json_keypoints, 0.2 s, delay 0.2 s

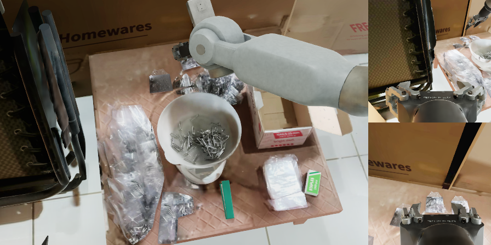R 722 -37 110, 55 6 -84, 20 -98 5, 67. L 306 337 204, 79 -19 -58, -25 -97 -3, 102. Camera 95 69 1033, 42 -6 -90, -13 -99 0
{"right": {"points": [656.6, -44.7, 209.9, 713.6, 5.5, 107.4, 730.6, -79.3, 111.9]}, "left": {"points": [211.0, 359.9, 273.2, 290.8, 277.9, 202.4, 321.7, 395.7, 205.6]}}

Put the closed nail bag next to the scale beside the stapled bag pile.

{"right": {"points": [657.6, -46.2, 211.9, 714.4, 4.5, 109.4, 731.3, -81.1, 113.6]}}
